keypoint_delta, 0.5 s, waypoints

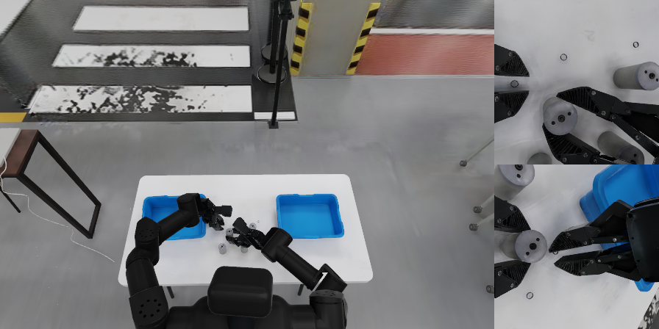R -62 1425 551, -59 71 39, 55 0 84, 35. L -111 1430 596, 34 94 -4, -15 1 -99, 19. Camera 1458, 1 83 56, 100 -1 0

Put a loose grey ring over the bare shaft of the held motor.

R500500500504500506496500494 L499510499500501496502501505
